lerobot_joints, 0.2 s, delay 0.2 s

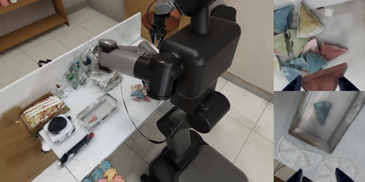R joints -83 -63 88 -74 83 -67 -12, 451 -301 165, 0 0 -100, 75 66 0, 39. L joints -85 35 -94 -114 -110 -71 -95, 239 29 111, 0 0 -100, -99 13 0, 42. Camera -276 610 1011, 45 -44 -77, -70 -72 0
{"right_j1.pos": -82.7, "right_j2.pos": -63.4, "right_j3.pos": 87.8, "right_j4.pos": -74.1, "right_j5.pos": 83.2, "right_j6.pos": -67.2, "right_j7.pos": -12.4, "right_grip.pos": 38, "left_j1.pos": -84.9, "left_j2.pos": 34.8, "left_j3.pos": -94.3, "left_j4.pos": -114.4, "left_j5.pos": -109.6, "left_j6.pos": -70.6, "left_j7.pos": -94.9, "left_grip.pos": 41}

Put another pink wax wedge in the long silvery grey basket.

{"right_j1.pos": -82.7, "right_j2.pos": -63.4, "right_j3.pos": 87.8, "right_j4.pos": -74.1, "right_j5.pos": 83.2, "right_j6.pos": -67.2, "right_j7.pos": -12.4, "right_grip.pos": 37, "left_j1.pos": -85.5, "left_j2.pos": 35.5, "left_j3.pos": -95.1, "left_j4.pos": -114.1, "left_j5.pos": -109.1, "left_j6.pos": -69.8, "left_j7.pos": -95.0, "left_grip.pos": 37}
